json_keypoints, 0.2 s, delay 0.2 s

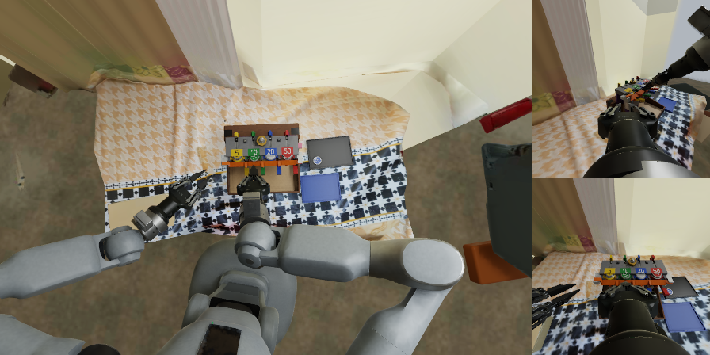R 484 22 185, 70 16 -70, 22 -98 -1, 0. L 435 157 190, 78 -52 -35, -55 -83 0, 23. Camera 364 -40 1082, 10 2 -99, 18 -98 0
{"right": {"points": [399.6, 2.4, 268.9, 481.3, 31.3, 185.3, 485.7, 11.8, 185.2]}, "left": {"points": [340.9, 218.5, 231.4, 423.0, 138.6, 189.7, 446.8, 174.6, 189.9]}}

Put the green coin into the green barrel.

{"right": {"points": [404.3, 2.8, 268.0, 485.9, 31.0, 184.1, 490.1, 11.5, 184.0]}, "left": {"points": [341.0, 218.5, 231.7, 423.3, 139.0, 189.9, 446.6, 174.2, 190.1]}}
